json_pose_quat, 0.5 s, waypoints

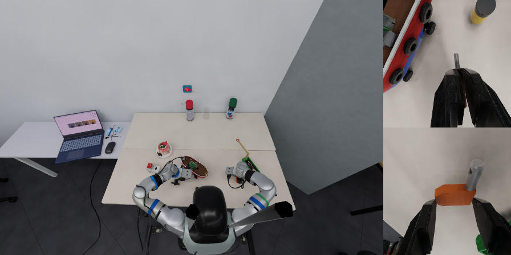R 263 -235 44, -7 -11 -99, 94 -33 -2, 41. L 254 120 91, 1 -39 -92, -99 10 -6, 9. Camera -72 47 1008, 63 2 -78, 0 -100 -3
{"right": {"position": [0.263, -0.235, 0.044], "rotation": [0.028, 0.813, 0.579, -0.060], "gripper": 0.041}, "left": {"position": [0.254, 0.120, 0.091], "rotation": [0.127, 0.652, -0.732, 0.151], "gripper": 0.009}}

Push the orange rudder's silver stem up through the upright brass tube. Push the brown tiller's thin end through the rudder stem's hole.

{"right": {"position": [0.259, -0.213, 0.054], "rotation": [-0.167, 0.777, 0.568, 0.214], "gripper": 0.000}, "left": {"position": [0.301, 0.030, 0.140], "rotation": [0.121, 0.436, -0.872, 0.188], "gripper": 0.000}}
